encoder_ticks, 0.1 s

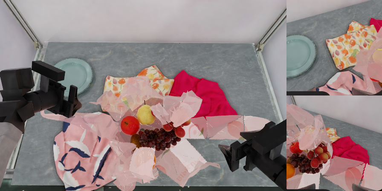R joints 14 37 54 -49 -11 -8, 193 -229 254, 76 39 -52, 46 -89 2, 74. L joints 5 78 69 -41 25 21, 337 277 199, 61 -36 -71, -44 -89 8, 74. Camera 74 25 801, 43 0 -90, 1 -100 0
2212,2467,2666,1487,1925,1962,74,2104,2936,2829,1577,2327,2282,74

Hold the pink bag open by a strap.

2032,2467,2746,1431,1810,1922,74,2071,2906,2819,1529,2364,2356,74
